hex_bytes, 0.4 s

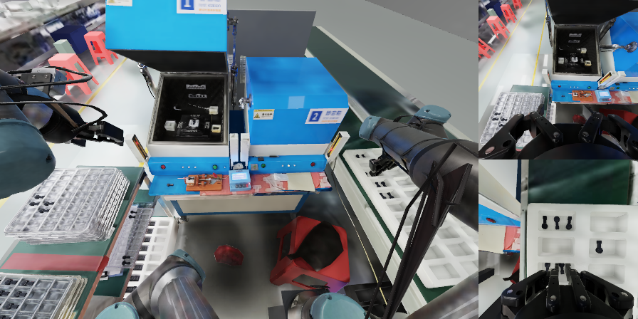R 611 631 467, 0 100 -1, 99 0 10, 19. L -339 327 328, -4 87 49, 100 1 6, 88. Camera 750, 1 76 65, 100 -2 0

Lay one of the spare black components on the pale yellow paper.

7BA8E7620800800800C88800800800800800800000
